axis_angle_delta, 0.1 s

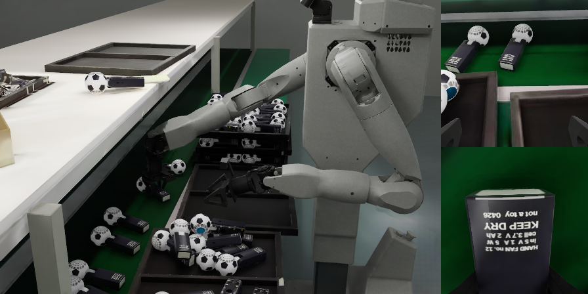R 701 1 17, 0 -2 -100, 64 77 -1, 45. L 444 257 141, 93 1 -36, 0 -100 -3, 89. Camera 195 1792 880, 13 -93 -34, -99 -14 0

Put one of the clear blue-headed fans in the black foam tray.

right position: -0.7 -0.1 3.6; rotation: -0.91 0.34 0.22 0.4; gripper: 0.0
left position: -0.1 0.2 -0.1
